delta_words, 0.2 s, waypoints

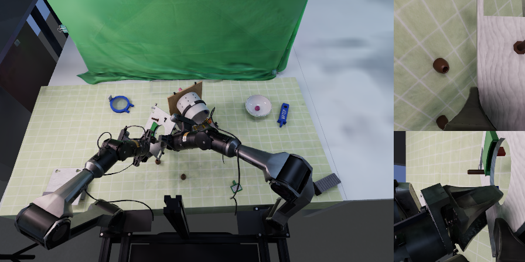R -116 761 372, -69 69 23, 72 69 10, 6. L -169 805 381, 34 84 43, 42 -54 73, 50. Camera 934, 0 87 49, 100 0 0

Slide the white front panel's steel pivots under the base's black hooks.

R right 0 tipaway 0 close 6 L right 0 tipaway 0 open 15
